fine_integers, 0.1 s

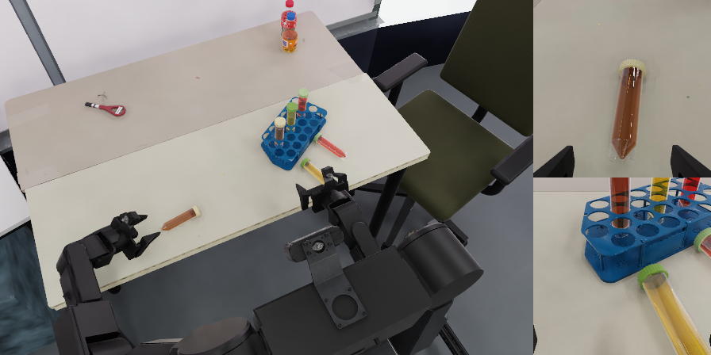R 449 -225 80, 94 2 -33, 2 -100 -1, 99. L 494 248 93, 33 -83 -46, -94 -27 -19, 57. Camera -170 208 1205, 51 -23 -83, -42 -91 0
44866,-22481,8016,-25448,-137,-18057,9936,49420,24798,9295,17810,-15030,12533,5698

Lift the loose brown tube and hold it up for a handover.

44866,-22481,8016,-25448,-137,-18057,9924,50326,25292,8603,17004,-16005,11531,5622
